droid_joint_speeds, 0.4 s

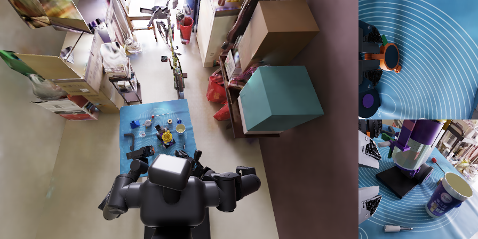R joints -17 -51 95 -116 -80 -36 -26, 260 -20 108, 65 54 -53, 5 -73 -69, 30. L joints 22 28 -18 -126 123 -42 67, 278 199 71, 23 -21 -95, 95 25 18, 10. Camera 74 -34 1341, 35 0 -94, -2 -100 -1

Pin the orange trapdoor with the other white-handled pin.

[0.08, 0.21, 0.03, 0.09, 0.69, 0.02, -1.04, 0.57, 0.00, 0.00, 0.00, 0.00, 0.00, 0.00, 0.00, 1.00]
